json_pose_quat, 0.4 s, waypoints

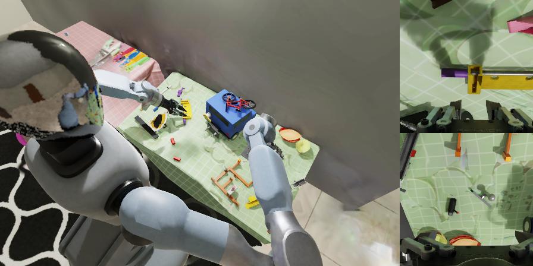R 546 -269 253, 48 -1 -87, 0 100 -1, 103. L 550 221 54, 55 -46 -70, 65 76 0, 34. Camera -15 -393 1122, 41 36 -84, 67 -75 0
{"right": {"position": [0.546, -0.269, 0.253], "rotation": [0.250, 0.001, 0.968, -0.004], "gripper": 0.103}, "left": {"position": [0.550, 0.221, 0.054], "rotation": [0.364, 0.318, 0.865, -0.132], "gripper": 0.034}}

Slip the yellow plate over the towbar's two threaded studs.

{"right": {"position": [0.546, -0.270, 0.253], "rotation": [0.251, 0.001, 0.968, -0.004]}, "left": {"position": [0.552, 0.221, 0.030], "rotation": [0.362, 0.316, 0.867, -0.131], "gripper": 0.032}}
